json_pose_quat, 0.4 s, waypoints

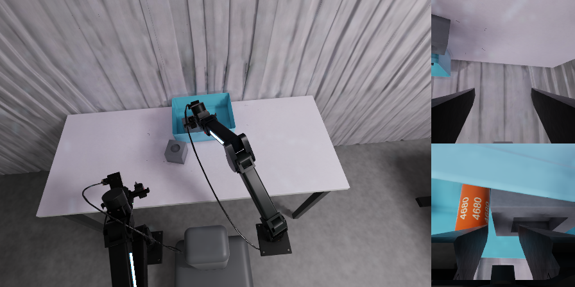R 603 31 93, 67 22 -71, -31 95 0, 35. L 193 305 223, 79 21 -58, -26 96 -1, 64. Camera -150 -35 1072, 52 -2 -86, -7 -100 -2
{"right": {"position": [0.603, 0.031, 0.093], "rotation": [0.378, -0.146, 0.912, 0.059], "gripper": 0.035}, "left": {"position": [0.193, 0.305, 0.223], "rotation": [0.457, -0.120, 0.879, 0.058], "gripper": 0.064}}

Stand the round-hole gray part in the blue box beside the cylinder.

{"right": {"position": [0.558, 0.061, 0.141], "rotation": [0.360, -0.282, 0.882, 0.111], "gripper": 0.036}, "left": {"rotation": [0.456, -0.121, 0.880, 0.058]}}
